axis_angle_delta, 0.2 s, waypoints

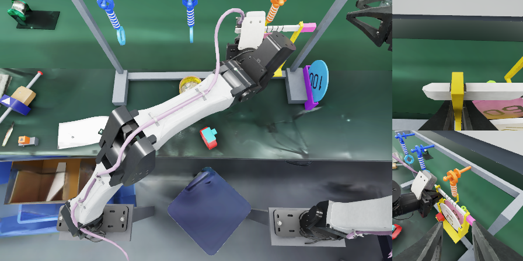R 407 -296 373, 58 72 -39, 78 -62 3, 31. L 477 -106 212, 93 4 -36, 4 -100 1, 7. Camera 55 3 715, 30 2 -95, 2 -100 -2

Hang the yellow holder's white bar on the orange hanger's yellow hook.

right position: 0.0 0.0 0.0; gripper: 3.2
left position: 1.3 -0.7 -1.3; rotation: 0.31 0.55 -0.77 2.5; gripper: 0.0
